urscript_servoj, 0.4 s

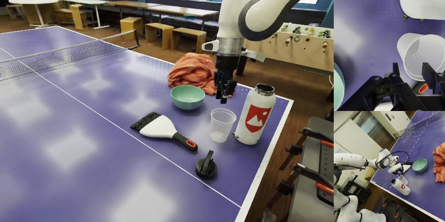R joints -38 21 35 -130 -11 140 -42, 509 -3 156, -10 10 -99, -71 69 14, 40. Camera 328 588 506, 48 -65 -58, -79 -61 2
servoj([-0.6692, 0.3669, 0.6169, -2.2629, -0.1974, 2.4387, -0.7299])
rq_move(140)

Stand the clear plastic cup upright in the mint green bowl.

servoj([-0.6617, 0.3883, 0.6058, -2.2670, -0.2147, 2.4623, -0.7193])
rq_move(138)
